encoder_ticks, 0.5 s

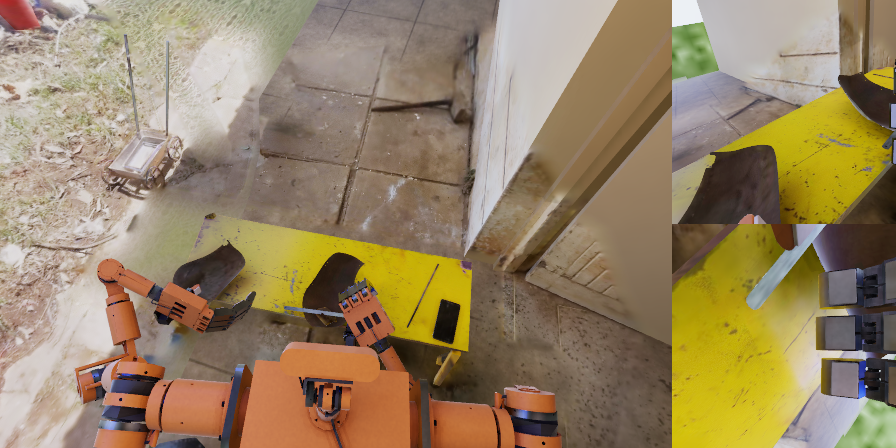R joints 109 -76 -156 -87 -112 35 107, 407 -53 57, 33 -9 -94, -89 30 -34, 38, tips -136 -55 129, -137 -97 129, -114 -125 127, -92 -151 114. L joints -96 -54 -118 86 -106 -135 -21, 401 426 170, 93 -1 -36, 12 -94 31, 121, tips -132 38 143, -217 178 106, -191 209 105, -162 233 93. Camera -133 -17 1412, 55 4 -83, 8 -100 1
3292,1189,277,1058,778,2451,3268,38,-136,-55,129,-137,-97,129,-114,-125,127,-92,-151,114,951,1436,710,3024,847,510,1812,121,-132,38,143,-217,178,106,-191,209,105,-162,233,93

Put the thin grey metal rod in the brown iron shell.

3219,1175,407,972,777,2345,3204,0,-140,-64,117,-96,-59,101,-71,-81,93,-52,-107,82,951,1436,710,3024,847,510,1812,121,-132,38,143,-217,178,106,-191,208,105,-161,233,93
